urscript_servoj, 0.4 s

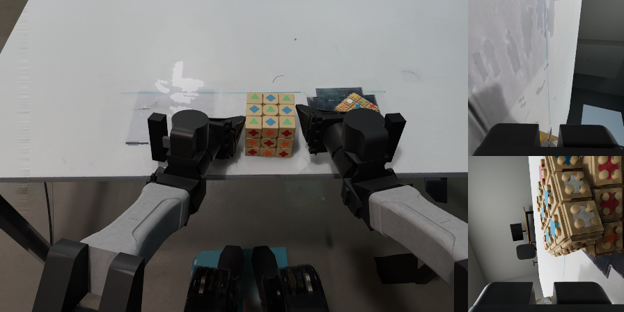R joints 12 126 88 25 5 95, 625 -84 72, 97 13 -23, -23 4 -97, 0. L joints -15 133 97 19 2 -92, 628 28 38, 91 -29 -30, 30 -4 95, 0. Camera 110 48 629, 59 0 -81, -2 -100 -1
servoj([0.2180, 2.2015, 1.5344, 0.4370, 0.0824, 1.6589]) # right
rq_move(255) # right
servoj([-0.2670, 2.3263, 1.6896, 0.3302, 0.0362, -1.6065]) # left
rq_move(255) # left

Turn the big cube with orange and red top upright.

servoj([0.2462, 2.2465, 1.5557, 0.4117, 0.0841, 1.6484]) # right
servoj([-0.2923, 2.3268, 1.7020, 0.3343, -0.0038, -1.6276]) # left
